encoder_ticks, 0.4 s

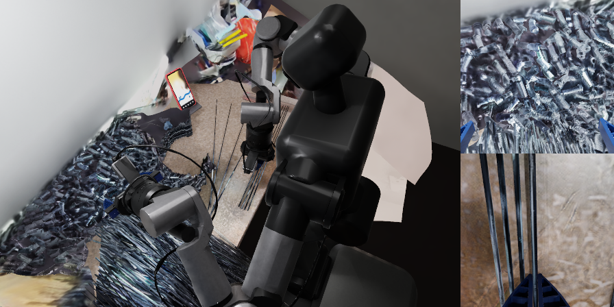R joints -95 -43 99 -131 108 -67 108, 203 -71 17, 0 1 -100, 100 8 0, 4. L joints -2 60 26 -133 -118 -71 -102, 440 322 250, 80 -21 -57, -26 -97 -1, 102. Camera -35 625 1031, 27 -55 -79, -89 -45 0
972,1563,3175,563,3272,1287,3278,4,2021,2730,2348,539,707,1240,888,102

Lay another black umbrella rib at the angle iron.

972,1562,3175,563,3272,1287,3277,17,2021,2730,2348,539,707,1240,888,102
